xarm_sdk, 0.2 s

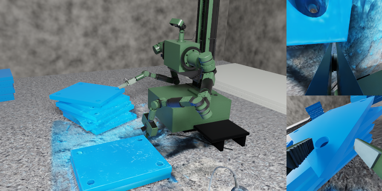R 397 -394 245, 93 1 -37, -11 -94 -31, 86. L 391 286 96, 7 -33 -94, 7 -94 33, 0. Camera 938 1742 965, -32 -88 -34, -94 34 0
right.set_servo_cartesian([397.4, -394.3, 244.7, -139.9, -61.3, -43.2])
right.set_gripper_position(850)
left.set_servo_cartesian([390.6, 286.1, 96.4, 160.7, -2.3, 5.3])
left.set_gripper_position(0)

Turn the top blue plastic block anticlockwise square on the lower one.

right.set_servo_cartesian([397.5, -394.5, 244.9, -139.8, -61.3, -43.3])
right.set_gripper_position(849)
left.set_servo_cartesian([391.5, 284.9, 100.5, 160.3, -3.0, 5.4])
left.set_gripper_position(1)
